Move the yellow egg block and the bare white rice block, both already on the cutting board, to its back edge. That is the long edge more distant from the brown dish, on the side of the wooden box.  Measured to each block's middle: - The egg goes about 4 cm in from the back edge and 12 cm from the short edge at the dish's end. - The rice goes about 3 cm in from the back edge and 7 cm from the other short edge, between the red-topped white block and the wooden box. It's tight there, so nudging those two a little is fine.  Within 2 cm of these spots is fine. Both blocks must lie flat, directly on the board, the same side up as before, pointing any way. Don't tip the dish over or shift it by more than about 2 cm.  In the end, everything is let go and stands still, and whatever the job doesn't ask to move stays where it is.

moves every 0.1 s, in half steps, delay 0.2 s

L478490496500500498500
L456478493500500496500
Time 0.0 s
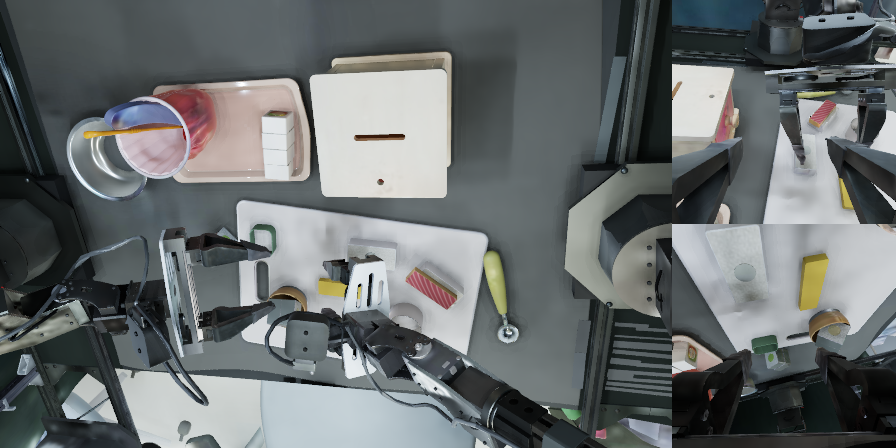C619 R463658143433573487496479402061 L454634160593537501495509599061

R499502492503498492500 L439464489501500492500
R499506484505498486500 L427462488503500490500
R494500479505496486500 L437466489503500492500
R492502469509494483494 L435474489501500492500
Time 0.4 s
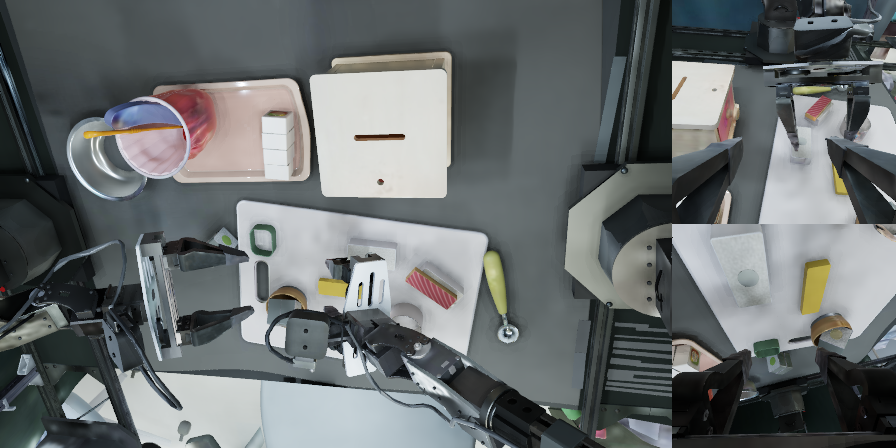C619 R464660143437577489494481402061 L444631158594535501495509599061

R493506465510494481494 L433482489501500492500
R493506465512494481500 L435484489501500492500
R492500475507496489500 L460490493
R494504475507498489495 L468492495
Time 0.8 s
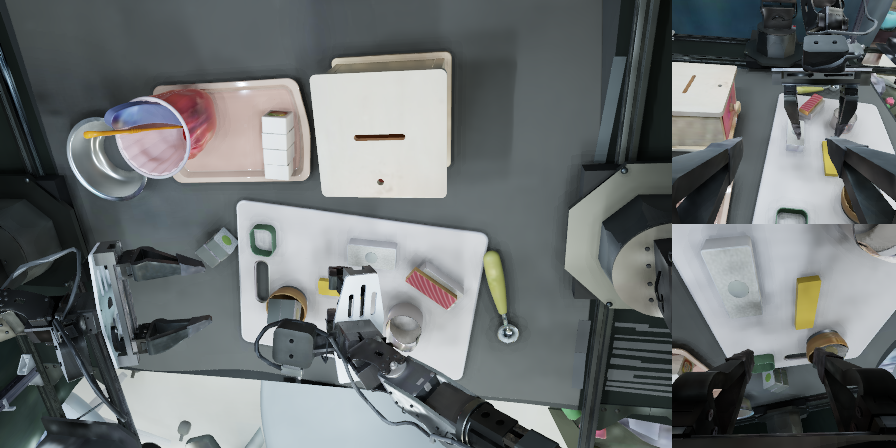C619 R465662139448585492495487401056 L432627156595531501496509600061

R494506475507498489495 L468498495500500496500
R498508472509496487500 L466498495
R496506474509496489500 L472498498
R493498481505496492500 L482498499
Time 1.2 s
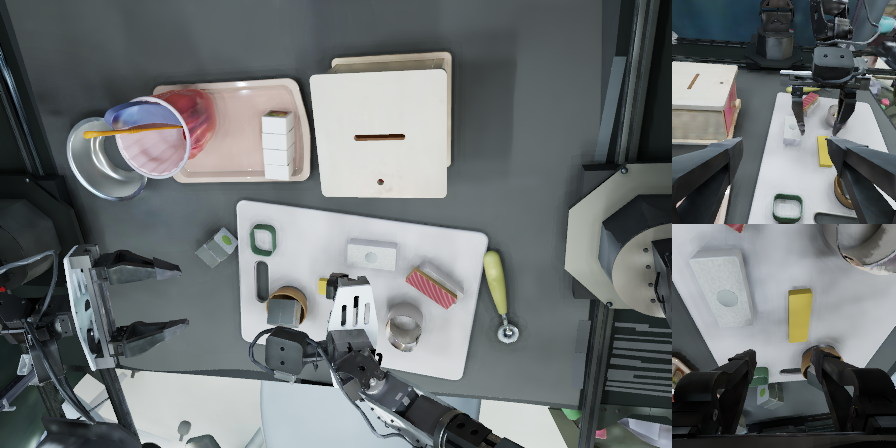C619 R465665136456590496495493400052 L427626155596529501496509600061

R493498483504498496500 L492502501
R493500485504498496500
R495502482504496494500
R495502482504498494500
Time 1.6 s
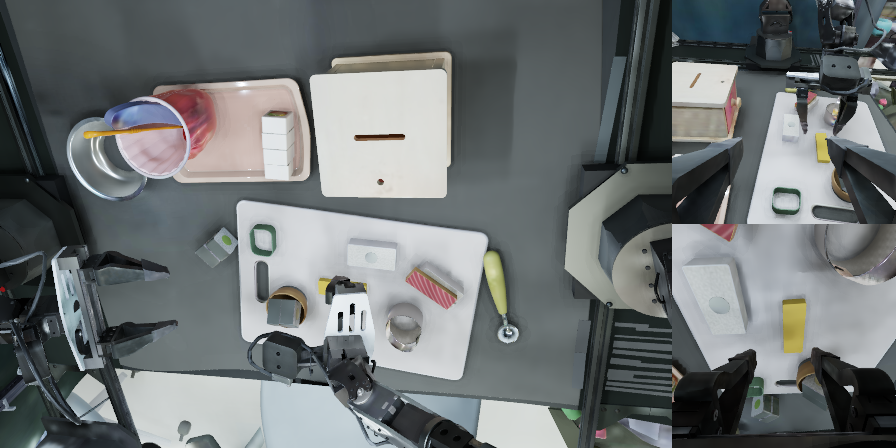C619 R466667134461592499496497400052 L424626155596528501496509600061

R495502482504498494500
R493498483
R491492487
R491488491
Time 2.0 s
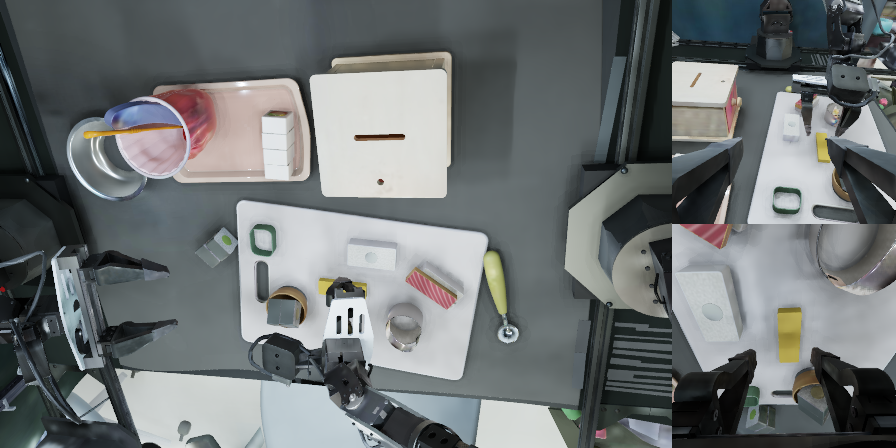C619 R467670132466594501496500400052 L424626155596528502496509600061

R493488491
R491488491
R491488491
R491488491
R491488491
R491488491
R491488491
R491488491
R491488491
R494492494
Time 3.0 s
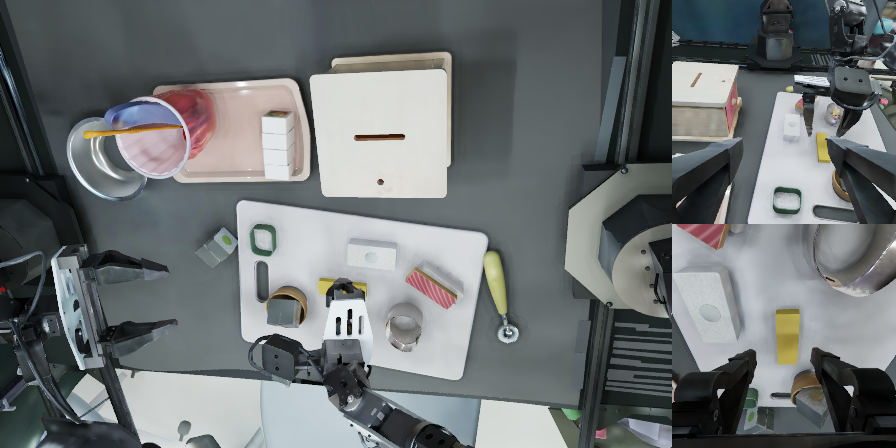C619 R466669132466594502496500400052 L424626155596528502496509600061

R496494496
R496494498
R496494498
R498496500
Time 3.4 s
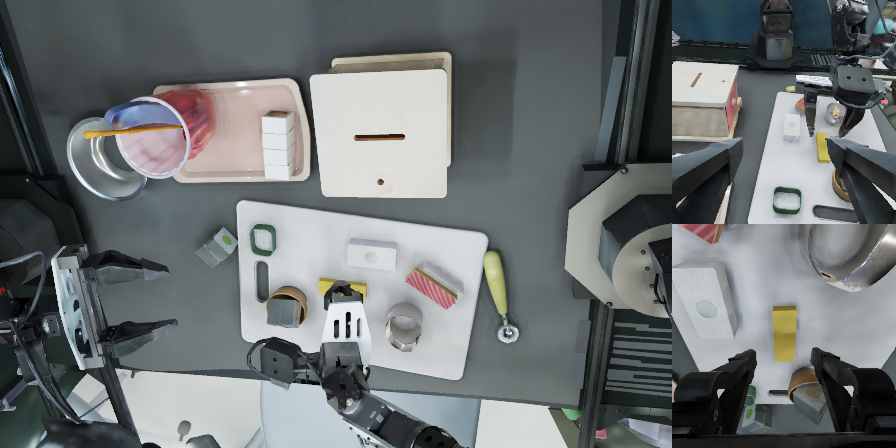C619 R466669131466594501497500400052 L424626155596528502496509600061

R496494500
R498496500
R496494500
R498496500
R496494500
R496494500
R496494500
R498496500
R498496500
R498518500
R500538502
R502548502
R508550505
R509542507
R509536507502502498500
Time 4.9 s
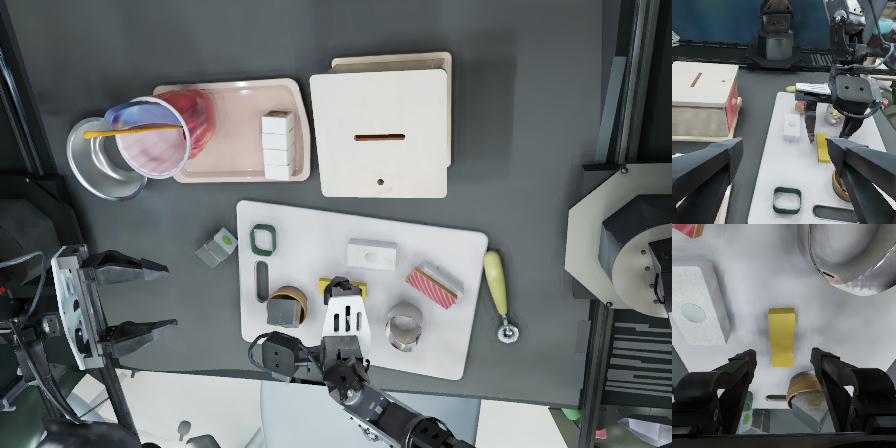C619 R465674130464593501497499400052 L424626155596528502496509600061

R509532507
R510532505
R514528505500500496462
R517526507502500494462
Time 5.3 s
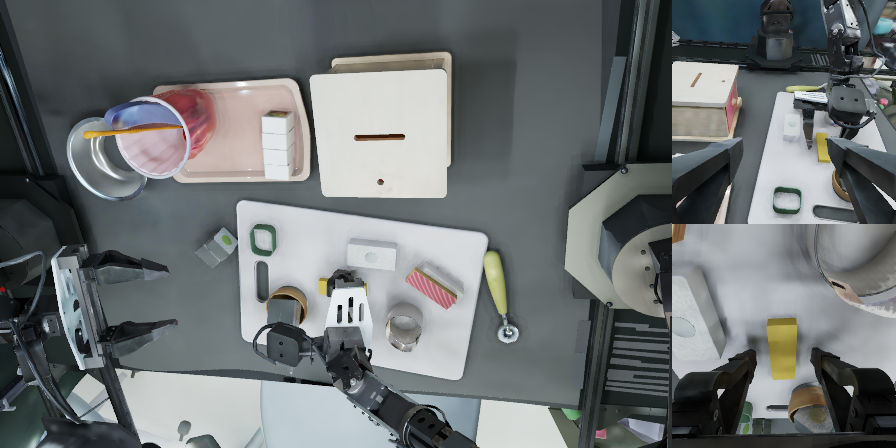C619 R464677130462593501496499400052 L424626155596528502496509600061

R521526514503500492475
R521526520505502490490
R519524520505502492490
R519526520505502490490
